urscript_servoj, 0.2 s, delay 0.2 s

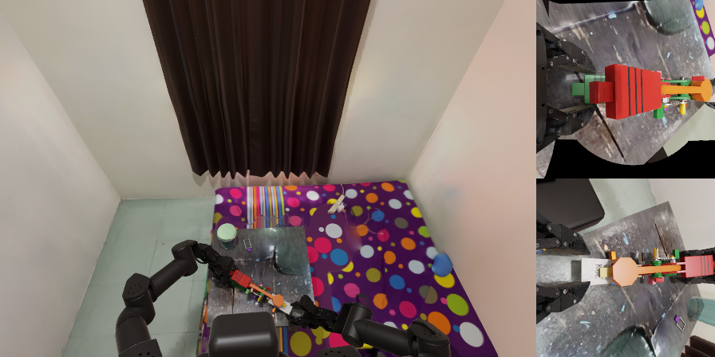R joints -51 -82 101 -125 -47 9 2, 298 -179 39, 32 59 -74, 87 -49 -1, 43. L joints -59 33 -82 -62 10 -10 -66, 438 84 14, -24 -52 -82, -89 45 -2, 55. Camera -40 -46 1335, 65 -2 -76, 0 -100 2
servoj([-0.8930, -1.4382, 1.7658, -2.1738, -0.8199, 0.1561, 0.0362]) # right
rq_move(153) # right
servoj([-1.0216, 0.5722, -1.4316, -1.0905, 0.1745, -0.1675, -1.1514]) # left
rq_move(125) # left

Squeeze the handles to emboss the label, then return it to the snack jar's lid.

servoj([-0.8930, -1.4370, 1.7667, -2.1721, -0.8199, 0.1551, 0.0362]) # right
rq_move(255) # right
servoj([-1.0726, 0.6442, -1.4403, -1.3490, 0.1332, 0.0571, -1.1582]) # left
rq_move(126) # left
